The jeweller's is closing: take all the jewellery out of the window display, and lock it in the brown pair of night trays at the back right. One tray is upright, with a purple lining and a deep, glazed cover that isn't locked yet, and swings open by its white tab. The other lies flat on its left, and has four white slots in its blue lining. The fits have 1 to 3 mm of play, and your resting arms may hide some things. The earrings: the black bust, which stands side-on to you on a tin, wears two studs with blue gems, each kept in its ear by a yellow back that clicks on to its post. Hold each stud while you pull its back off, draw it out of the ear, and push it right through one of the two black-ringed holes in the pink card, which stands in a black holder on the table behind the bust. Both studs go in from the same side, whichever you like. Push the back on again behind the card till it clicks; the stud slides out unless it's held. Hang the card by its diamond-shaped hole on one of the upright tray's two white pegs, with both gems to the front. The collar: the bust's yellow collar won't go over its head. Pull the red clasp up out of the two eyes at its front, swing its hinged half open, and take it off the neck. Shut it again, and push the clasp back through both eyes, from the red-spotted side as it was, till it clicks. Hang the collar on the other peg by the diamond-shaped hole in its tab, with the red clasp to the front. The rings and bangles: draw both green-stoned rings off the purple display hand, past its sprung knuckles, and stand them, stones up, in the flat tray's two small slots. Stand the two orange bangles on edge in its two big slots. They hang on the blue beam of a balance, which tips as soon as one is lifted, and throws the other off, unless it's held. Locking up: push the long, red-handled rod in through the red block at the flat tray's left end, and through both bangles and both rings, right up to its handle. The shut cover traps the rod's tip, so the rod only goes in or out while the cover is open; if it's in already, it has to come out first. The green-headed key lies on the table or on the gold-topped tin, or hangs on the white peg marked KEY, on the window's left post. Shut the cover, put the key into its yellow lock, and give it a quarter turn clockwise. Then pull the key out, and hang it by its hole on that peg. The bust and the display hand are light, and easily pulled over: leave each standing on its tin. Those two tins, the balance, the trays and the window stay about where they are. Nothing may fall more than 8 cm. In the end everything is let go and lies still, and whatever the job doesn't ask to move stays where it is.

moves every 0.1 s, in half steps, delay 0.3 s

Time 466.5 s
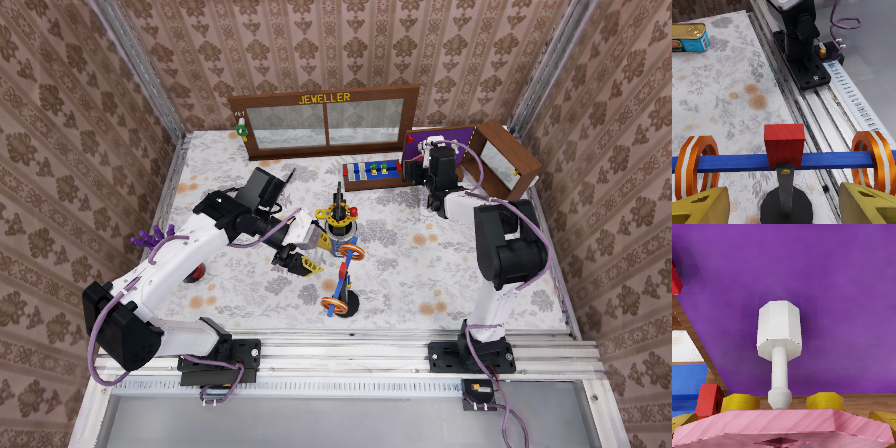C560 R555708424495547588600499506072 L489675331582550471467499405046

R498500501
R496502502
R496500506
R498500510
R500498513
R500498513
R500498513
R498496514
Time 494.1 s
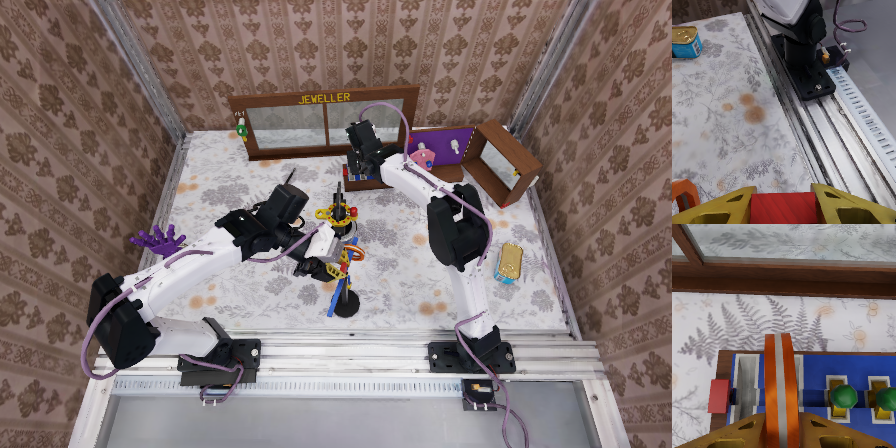C560 R511708426493573568599500510012 L499681328582549471467500406022

R510510502498506496490
R507510501498506496490
R507510501498506496490
R507510501498506496490
R507510501498506496490
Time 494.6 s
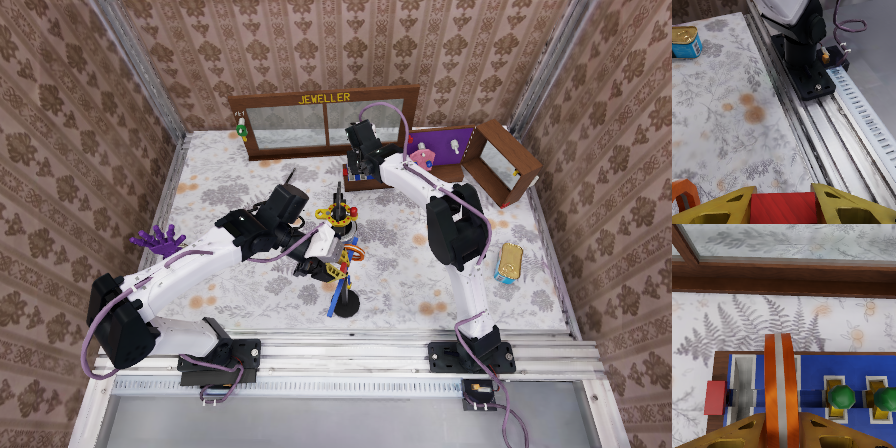C560 R512708426494573568600500510012 L499681328582549471467500406022

R507510501498506496490
R507510501498506496490
R504506500
hold
hold
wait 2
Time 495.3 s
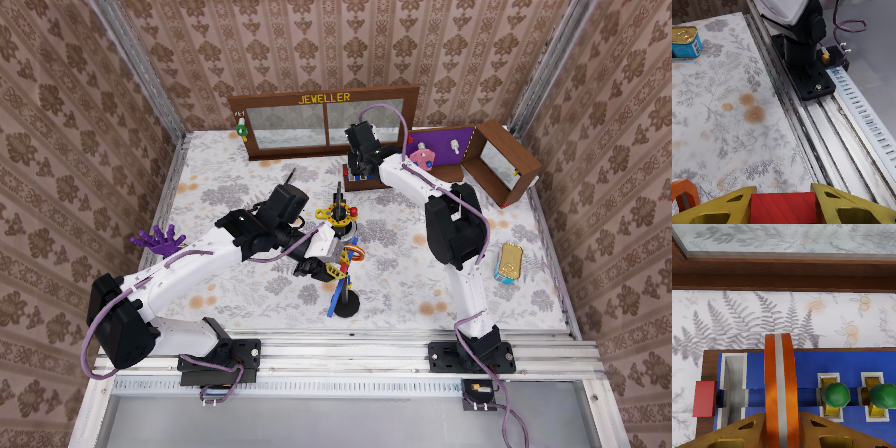C560 R513710426496574567600498507012 L499681328582549471467500406022

hold
hold
hold
hold
R499506498
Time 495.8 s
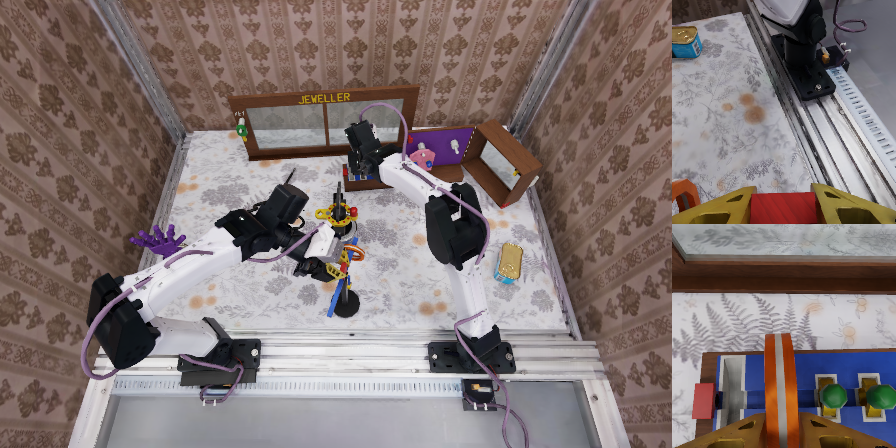C560 R513709427497574567600498506012 L499681328582549471467500406022

R499510498
R498516496
R500522496
R500528496
R500526496
R497526495
R498524496
R498522496
R496518497
R495512498
R496512497
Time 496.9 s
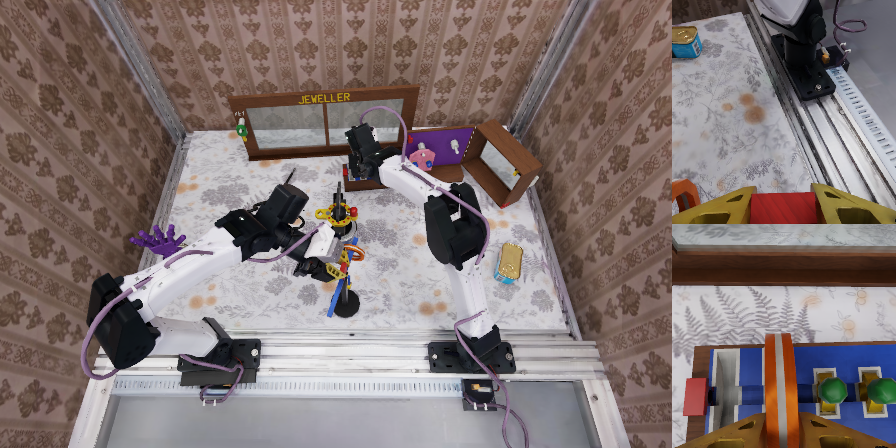C560 R513711426498575567600498506012 L499681328582549471467500406022

R496514497
R496514497
R496514497
R496514497
R496514497
R496514497
R496514497
R496512495
R496506497
R496500500
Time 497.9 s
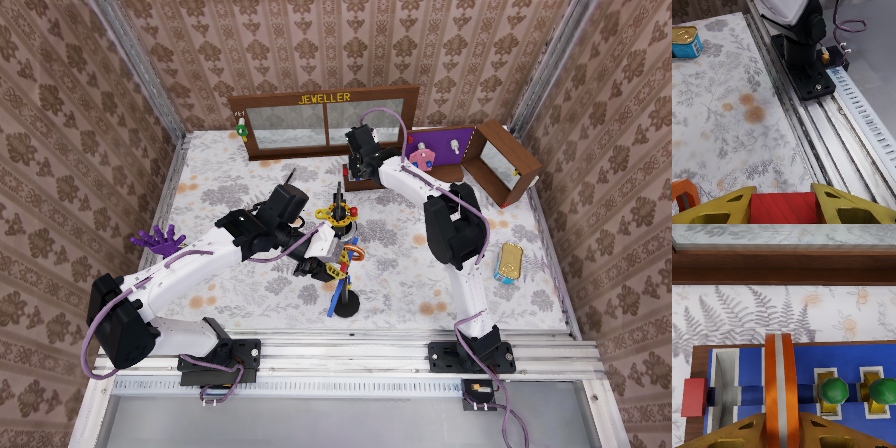C560 R513712426498574567600498506012 L499681328582549471467500406022

R496498500
R495498498
R496500497
R496500497
R496500497
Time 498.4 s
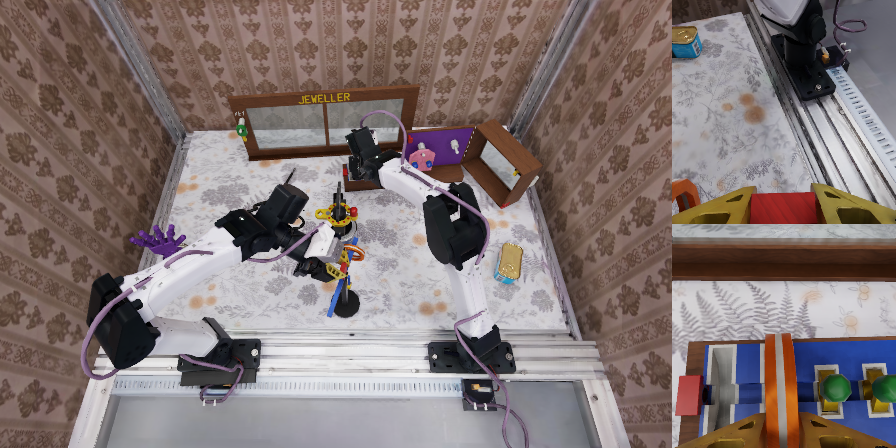C560 R513714426498574567600498506012 L499681328582549471467500406022

R496498497
R496498497
R496498497
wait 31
R500500500
R498502501
R498508501
R498514501
R500516500
R500518500
R499522498
R499522498
R499524498
